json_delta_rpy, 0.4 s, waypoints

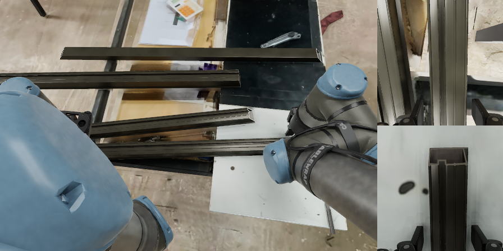R 407 -212 81, 0 1 -100, -99 -14 0, 60. L 323 407 83, 0 1 -100, -99 -13 0, 60. Camera 78 7 806, 44 10 -89, 12 -99 -6

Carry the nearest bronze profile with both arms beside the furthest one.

{"right": {"position": {"x": -0.6, "y": -0.2, "z": -2.9}, "rotation": {"roll": 0.0, "pitch": 0.1, "yaw": 0.0}, "grip": 0.64}, "left": {"position": {"x": -0.1, "y": 0.1, "z": -3.2}, "rotation": {"roll": -0.1, "pitch": 0.1, "yaw": -0.1}, "grip": 0.64}}
